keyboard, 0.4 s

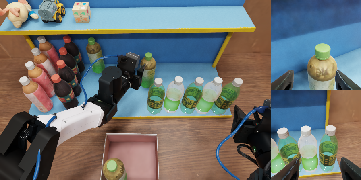R 308 464 243, 8 28 96, 100 0 -8, 50. L 1 520 469, 45 15 88, 89 2 -46, 50. Camera 741, -1 83 56, 100 1 0

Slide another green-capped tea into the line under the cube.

-
